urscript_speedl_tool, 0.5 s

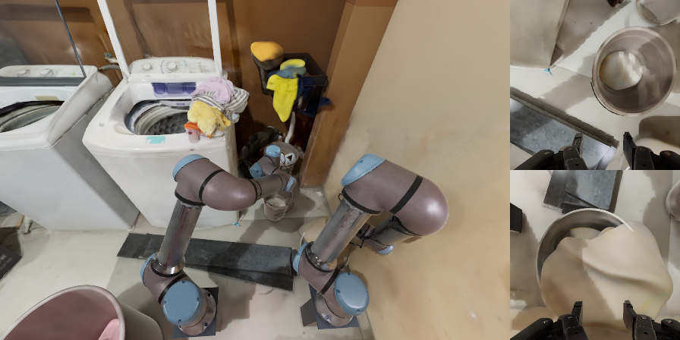R 490 1034 494, 2 100 2, -10 -2 99, 50. L 114 949 711, 5 100 -6, 93 -3 36, 50. Camera 1420, 1 73 68, 100 -1 0

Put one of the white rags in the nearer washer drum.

speedl(in_tool([-0.002, -0.001, 0.011, 0.01, 0.00, 0.03]), a=5) # right
rq_move(108) # right
speedl(in_tool([0.124, 0.077, 0.151, 0.05, -0.01, 0.64]), a=5) # left
rq_move(108) # left
